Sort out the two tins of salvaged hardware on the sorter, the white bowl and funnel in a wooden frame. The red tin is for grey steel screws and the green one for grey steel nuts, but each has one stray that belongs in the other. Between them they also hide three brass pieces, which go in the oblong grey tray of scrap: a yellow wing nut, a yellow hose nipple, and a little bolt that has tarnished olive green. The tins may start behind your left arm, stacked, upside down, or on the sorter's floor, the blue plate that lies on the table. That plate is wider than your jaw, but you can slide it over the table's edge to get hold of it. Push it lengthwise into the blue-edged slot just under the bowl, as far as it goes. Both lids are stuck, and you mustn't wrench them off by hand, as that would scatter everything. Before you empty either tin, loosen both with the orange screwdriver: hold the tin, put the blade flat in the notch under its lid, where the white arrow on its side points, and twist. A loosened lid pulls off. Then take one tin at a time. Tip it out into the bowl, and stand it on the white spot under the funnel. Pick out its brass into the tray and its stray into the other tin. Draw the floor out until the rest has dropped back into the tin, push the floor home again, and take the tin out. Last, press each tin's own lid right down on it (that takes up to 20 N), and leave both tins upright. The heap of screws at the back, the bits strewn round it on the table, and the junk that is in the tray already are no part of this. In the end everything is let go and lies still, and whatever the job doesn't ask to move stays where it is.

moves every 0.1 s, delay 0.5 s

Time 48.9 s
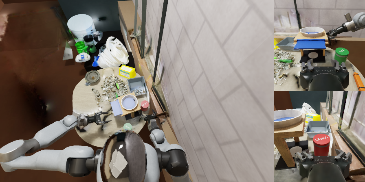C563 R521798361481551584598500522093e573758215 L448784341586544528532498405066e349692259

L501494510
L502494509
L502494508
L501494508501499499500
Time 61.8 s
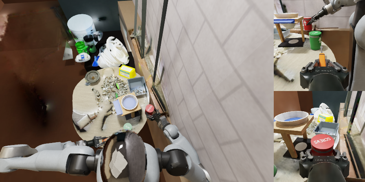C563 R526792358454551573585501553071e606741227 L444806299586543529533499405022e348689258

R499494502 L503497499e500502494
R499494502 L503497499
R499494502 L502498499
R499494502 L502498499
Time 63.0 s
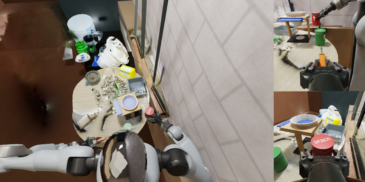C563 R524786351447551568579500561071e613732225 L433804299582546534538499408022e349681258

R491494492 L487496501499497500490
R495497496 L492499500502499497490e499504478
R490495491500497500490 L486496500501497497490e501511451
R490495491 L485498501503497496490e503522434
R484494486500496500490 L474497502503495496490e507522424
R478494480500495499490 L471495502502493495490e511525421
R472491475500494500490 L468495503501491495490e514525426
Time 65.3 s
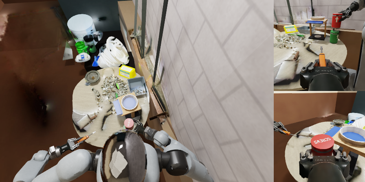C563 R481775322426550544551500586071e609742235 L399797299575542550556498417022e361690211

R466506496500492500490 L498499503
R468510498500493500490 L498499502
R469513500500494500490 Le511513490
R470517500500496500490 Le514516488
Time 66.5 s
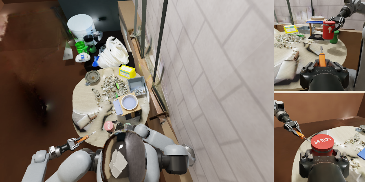C563 R443785319416550523526500596071e586764264 L399797299575542550556499417022e372704199

R488513502 Le506507495
R490513502
R491514501500499500490
R492510500e497500510
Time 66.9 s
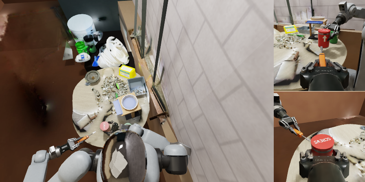C563 R433796321416550521525500597071e579767268 L399796299575542551556499417022e374707198

R495508500e500499509
R497507499
R499508499
R499508499
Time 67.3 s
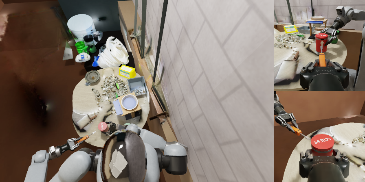C563 R428801321416550521524500597071e574768270 L399797299575542551556499417022e375709197

R499508499
R499508498
R499504498
R498502498e501499504 Le503503498
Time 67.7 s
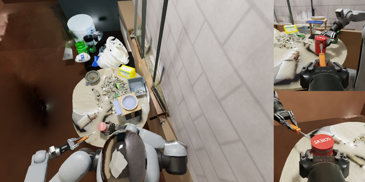C563 R427804322416550521524500597071e574768272 L399797299575542551556499417022e375709197

R498500498e501499504 Le503503498
R499501498
hold
hold
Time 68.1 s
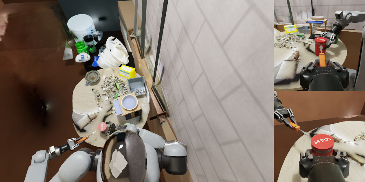C563 R427807322416550521524500597071e574768272 L399797299575542551556499417022e375709197

L506500501500497500490
L511501502500495501490
L516499502500496500490
L515498502500497500490
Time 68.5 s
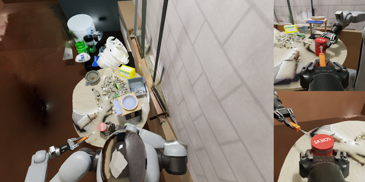C563 R427807322416550521524500597071e574768273 L399797299575542551556499417022e376710196

L511499501
L509499502
L508499504e505505497
L507499503500499499490e506506497
L507498504
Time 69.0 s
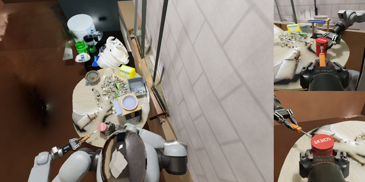C563 R426807322416550521524500597071e574768273 L401797300572543555561499421022e379710193

L507499505
L507498505
L505498502
L503499501
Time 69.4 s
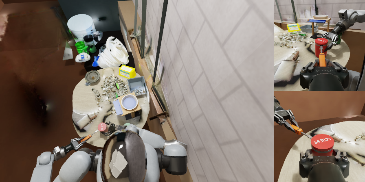C563 R426807322416550521524500597071e574768273 L405797301570544556563499422022e381711192

L502500500
L502499500
L502499501
hold
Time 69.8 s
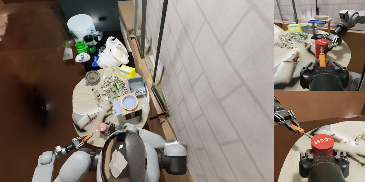C563 R426807322416550521524500597071e574768273 L406797302570543557563498423022e382712192

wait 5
L501499500494501496490
L501499500488501491490
L500499500487501490490
L500500500487500490490
L500500500487500490490
L500500500486500489490e477491525
L500500499486500489490e475489528
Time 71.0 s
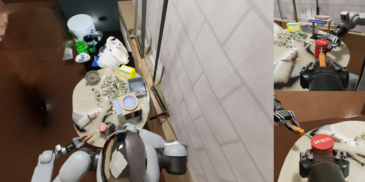C563 R426807322416550521524500597071e574768273 L407797302571544555563494423022e381711193

L499500499486501490490
L500500499486501490490
L499500499486501490490
L499500499486500489490e483494529
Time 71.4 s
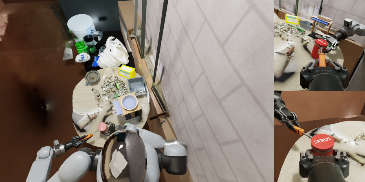C563 R426807322416550521524500597071e574768273 L407797302578542547560469427022e373710200

L499500499486500489490e483493532
L497501498498501499490
L495501497510501508490
L495500496514500510490
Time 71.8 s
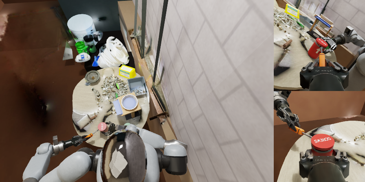C563 R427807322416550521524499597071e574768273 L407797302585536537552442437022e364707212

L496500496514499511490e505486483
L495499497514499511490e505484484
L496498495514501510490
L494499495514500510490
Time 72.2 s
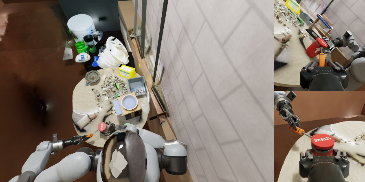C563 R426807322416550521524500597071e574768273 L407797302588533534547434441022e359705219

L493499496514500510490
L496498498508500505490
L496498498507500505490
L494499497511500508490
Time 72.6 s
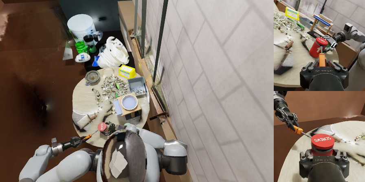C563 R426807322416550521524500597071e574768273 L405797301583539541556453432022e362701212

L495499496508499506490
L495499497508499506490
L494498498511500509490
L495499497509500506490
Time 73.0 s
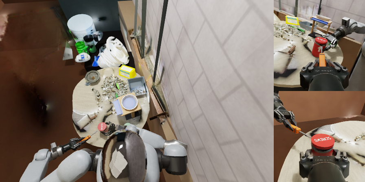C563 R426807322416550521524500597071e574768273 L403797299577542548560475424022e367700203

L498498499504500502490e511508490
Le507507494
L498500501
hold
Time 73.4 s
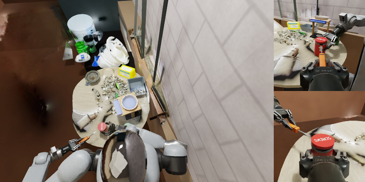C563 R426807322416550521524500597071e574768273 L401797297572543554563492422022e372700198

hold
hold
R500499500500500500518
R500500500500500500518
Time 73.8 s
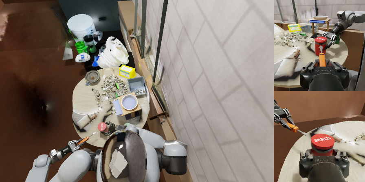C563 R426807322416550521524500597071e574768273 L400797297571543556563498422022e376702194

R500500501500500500515
R500499501500500500505
hold
hold
hold
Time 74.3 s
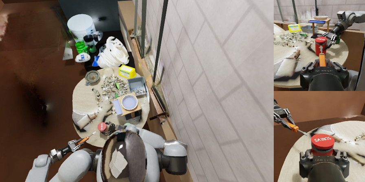C563 R426807322416550521524500597077e574768273 L400796297571543556563499422022e376702194

R508490499
R516481497
R521477496
R521477494
R518481489500498500500
R514486487500497500500
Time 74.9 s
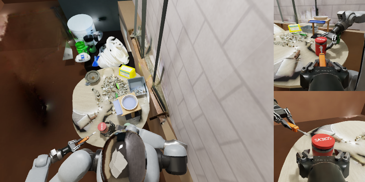C563 R427807321416550520523500597086e575768273 L400796297571543556563499422022e376702194

R511490490500498499500
R507495495e510494506
R505495495500499500500e510493507
R506496494
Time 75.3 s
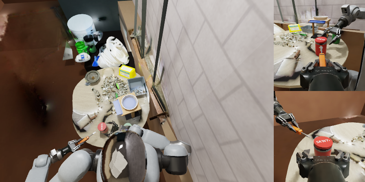C563 R434798318416550520523500597086e582765271 L400796297571543556563499422022e376702194

R506495494501498500500
R505497495
R505497496
R505496495500499500500
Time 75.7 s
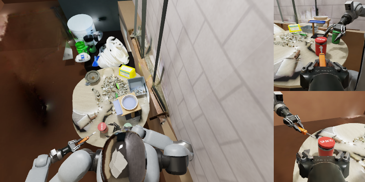C563 R438795314416551517520501598086e586763271 L400796297571543556563499422022e376702194

R505497495e508493508
R504499497e507493510
R502499500
hold
